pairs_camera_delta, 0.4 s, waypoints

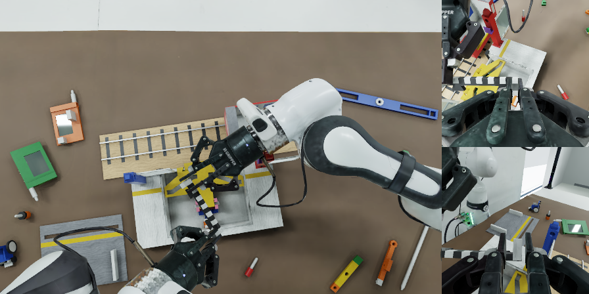R -67 76 640, -83 56 8, -56 -83 3, 24. L -15 186 633, 49 -27 83, 55 84 -5, 11. Camera 873, 1 -15 -99

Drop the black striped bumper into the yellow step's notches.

R: position x=-2 y=+0 z=+0 rotation rx=-0.2 ry=-0.1 rz=+0.5 grip=-1 | L: position x=+0 y=+0 z=+1 rotation rx=-0.5 ry=-0.2 rz=+0.0 grip=-11
